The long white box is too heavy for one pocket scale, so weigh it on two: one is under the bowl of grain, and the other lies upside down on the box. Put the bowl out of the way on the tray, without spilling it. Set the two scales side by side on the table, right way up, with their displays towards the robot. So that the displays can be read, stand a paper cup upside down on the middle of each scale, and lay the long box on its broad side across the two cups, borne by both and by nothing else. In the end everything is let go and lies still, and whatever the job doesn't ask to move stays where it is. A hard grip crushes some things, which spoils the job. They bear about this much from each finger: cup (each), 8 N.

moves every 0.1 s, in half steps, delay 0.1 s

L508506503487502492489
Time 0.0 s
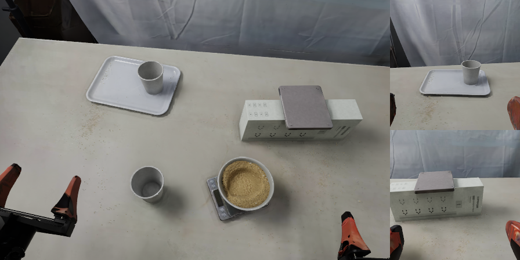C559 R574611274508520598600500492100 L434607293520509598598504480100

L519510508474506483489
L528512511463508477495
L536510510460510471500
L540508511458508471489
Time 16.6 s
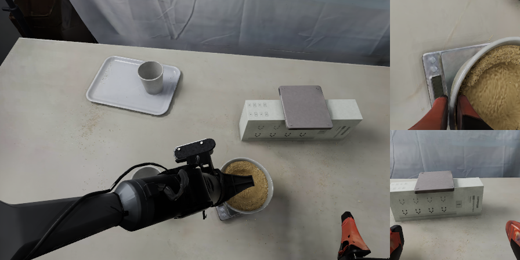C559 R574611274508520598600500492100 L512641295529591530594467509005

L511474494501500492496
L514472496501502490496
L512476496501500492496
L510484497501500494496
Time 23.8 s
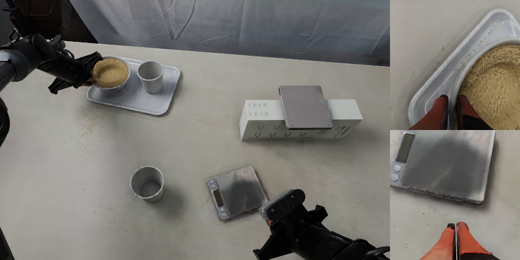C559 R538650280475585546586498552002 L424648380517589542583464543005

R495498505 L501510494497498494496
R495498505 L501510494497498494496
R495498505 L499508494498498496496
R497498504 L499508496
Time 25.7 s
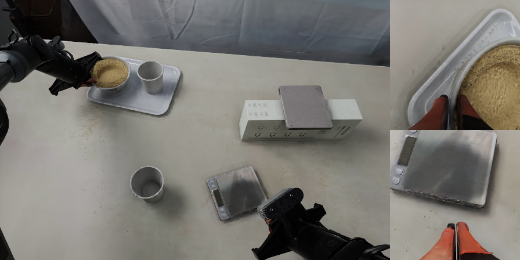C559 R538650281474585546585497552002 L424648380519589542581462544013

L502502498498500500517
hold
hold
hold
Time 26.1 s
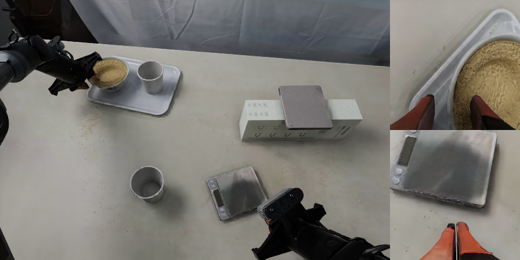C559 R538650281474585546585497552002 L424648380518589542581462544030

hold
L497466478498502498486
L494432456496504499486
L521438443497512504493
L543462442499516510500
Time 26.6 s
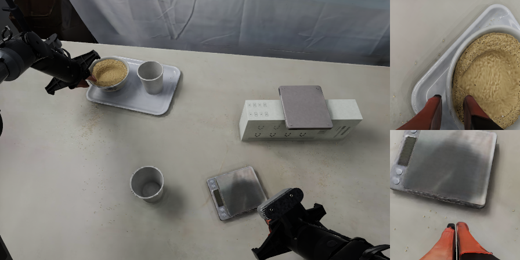C559 R538650281474585546585497552002 L425641376519589541582463543016

L550490449499518510500
L566504451499522510500
L569504455504524512500
L569502457504526512500
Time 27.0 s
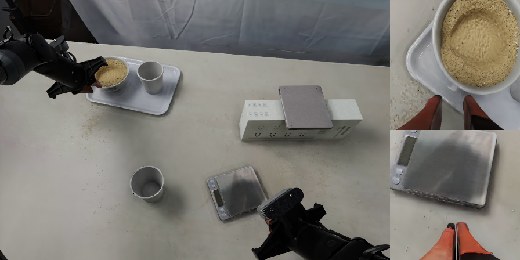C559 R538650281474585546585497552002 L432641367519591537587467536016

L571502458506528513500
L573502456506530513500
L569502457507530511500
L569502457507530511500
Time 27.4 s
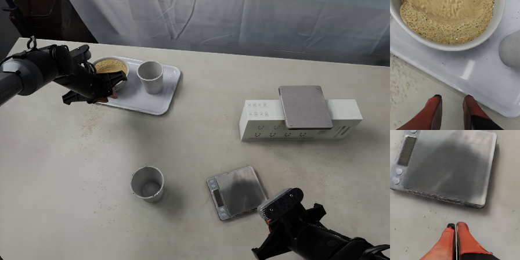C559 R538650281474585546585497552002 L446642358518592535594474520016

L571502456507530511500
L571502456507530511500
L571502456509532511500
L571502455511534511500
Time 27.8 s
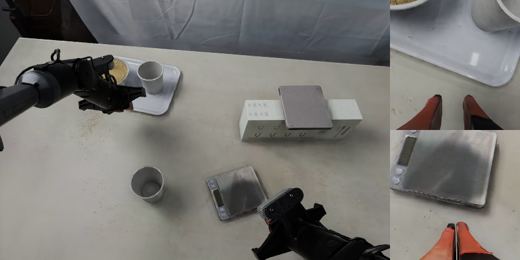C559 R538650281474585546585497552002 L456643352519592534597478506016

L565502459511532509500
L567502459511532509490
L571502456511534509490
L563502460509530507500
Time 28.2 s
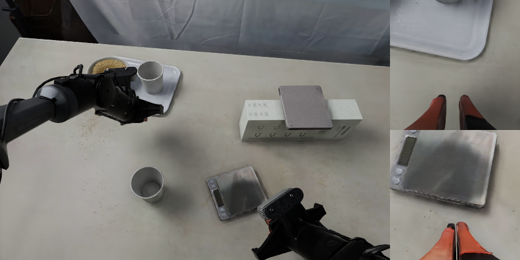C559 R538650281474585546585497552002 L467644344521591535598483487006

L565502459511532507500
L569504457511534507500
L564502461511532507500
L565502459513532504500
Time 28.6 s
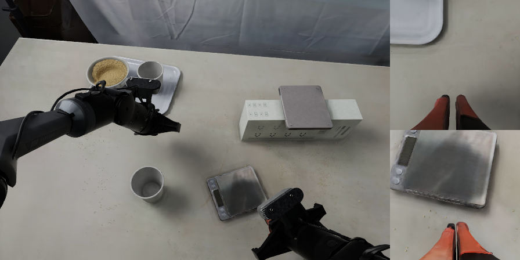C559 R538650281474585546585497552002 L478645337523591535594488470003

L567502457513534504500
L561502460512530502500
L563502460512532502500
L567502457512534502500
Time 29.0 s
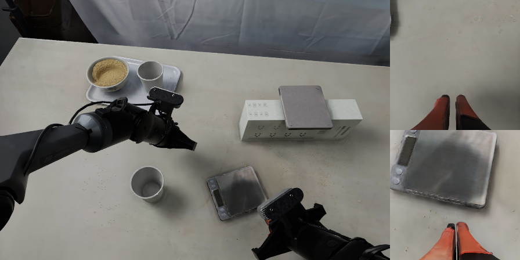C559 R538650281474585546585497552002 L489647329527590535587492452003

L561502460512532502500
L565504457512532502500
L563506458512530502500
L561508460512530502500
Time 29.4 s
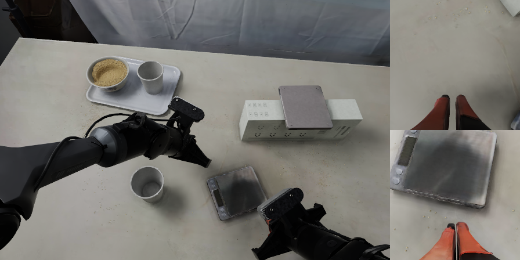C559 R538650281474585546585497552002 L500646322533588535577497436003

L541508473508520501500
L533510478506516501500
L530508480506516499500
L531508478506516499500
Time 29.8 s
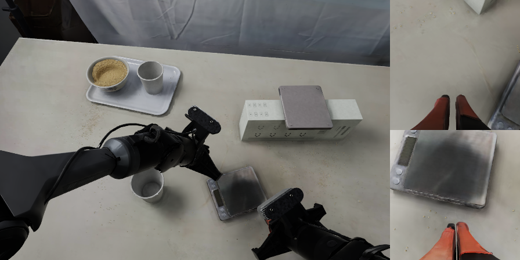C559 R538650281474585546585497552002 L506647318536587535570500429003

L528506480506514499500
L524508481502510500500
L520508485502510500500
L519508488502508500500
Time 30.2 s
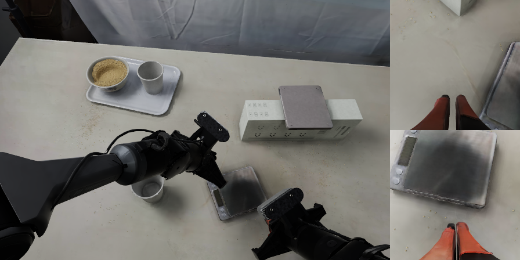C559 R538650281474585546585497552002 L509648315538586534565502424003

L521504487504508499500
L523502487504508498500
L519500491504506498500
L514500496
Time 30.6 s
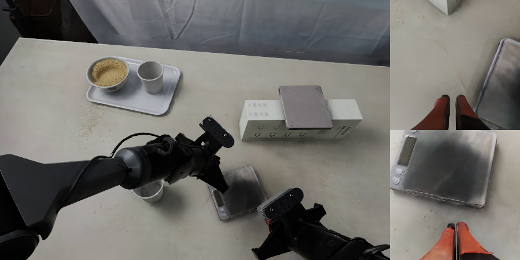C559 R538650281474585546585497552002 L512648313539586534562502422003

L508502499
L508500499
L508500499
L506500499
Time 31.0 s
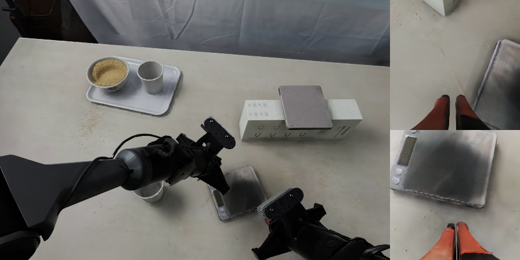C559 R538650281474585546585497552002 L512649313539585534562503421003

L506500499
hold
hold
hold
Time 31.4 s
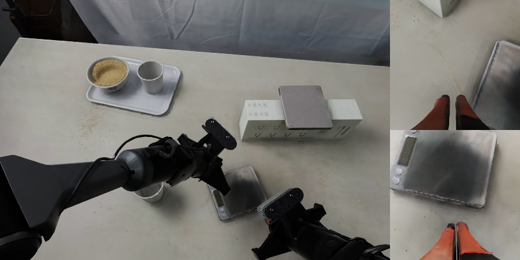C559 R538650281474585546585497552002 L513649313540585534561503421003

hold
R498516502 L502520498
R497532504 L503538496500502500500
R497538504 L501546496
R502538498 L497546494
R502534498 L495540495
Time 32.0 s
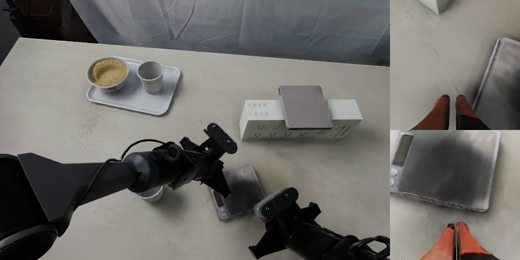C559 R537655282474585546585497552002 L514654313541585534560503420003

R502532500 L497536494
R499522506 L497526490498500500500
R498512512 L498516486498502502500
R496506519500502500500 L500508482
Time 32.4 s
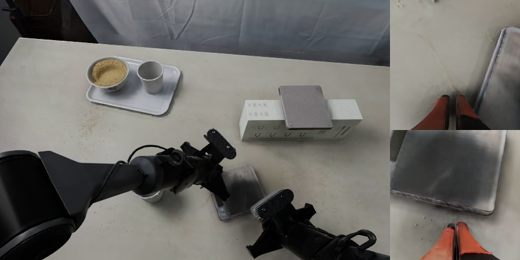C559 R536659283474585546585497553002 L514658313541585534560503420003

R494500529500504500500 L499506480498504500500
R500500530502508502500 L488506481
R510500529504510501500 L476506485498500500500
R514502526504512501500 L471508482
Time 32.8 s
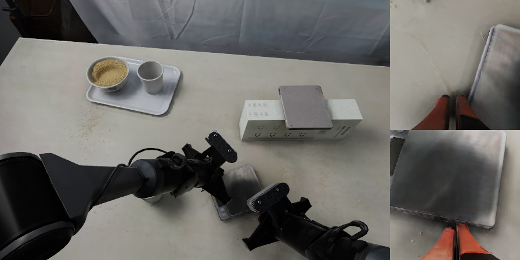C559 R535658287474584548585497552002 L514658311542584534558504419002

R514502528504512503500 L471508482
R514502528504512503500 L473510481496500502500
R516502526504510503500 L475510479
R513502524504510503500 L474510473498500500500
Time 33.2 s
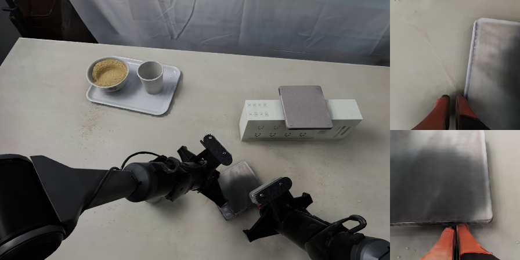C559 R537658291475582551588497547002 L511658310543583535559504419002

R511502523504510503500 L474508469
R511502521504508503500 L479506466496504499500
R513502521504508503500 L486504468496504499500
R515502520504508503500 L490502467498508498500
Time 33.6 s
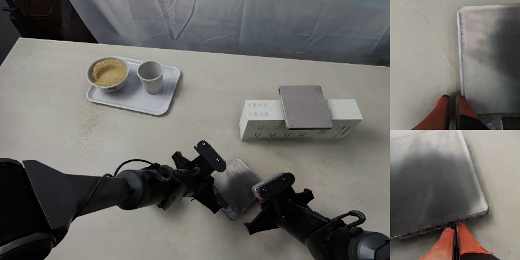C559 R538658295476580555590497544002 L508659306543583535559504419002

R512502519504508501500 L491502465498508498500
R510502517502508502500 L496500466498508498500
R510500517502506502500 L498500468498508500500
R511502519500508500500 L502500467498508500500
